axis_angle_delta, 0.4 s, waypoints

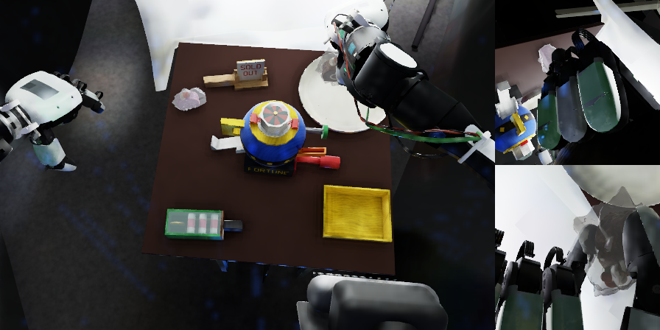R 554 -126 153, -3 39 -92, -100 -7 0, 24, tips 46 95 67, 47 47 72, 21 76 6, 35 74 -10, 48 73 -25. L 423 344 91, -11 -51 -85, 96 -26 3, 97, tips 27 -131 74, 27 -7 78, 20 -73 13, 36 -71 1, 49 -73 -16. Camera 131 19 767, 35 3 -94, 7 -100 0

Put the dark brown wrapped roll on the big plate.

right position: 2.5 -4.8 -7.5; rotation: -0.08 -0.01 -1.00 7.7; gripper: 0.8; thumb: 0.0 0.0 0.0; index: 0.0 0.0 0.0
left position: 0.0 0.0 0.0
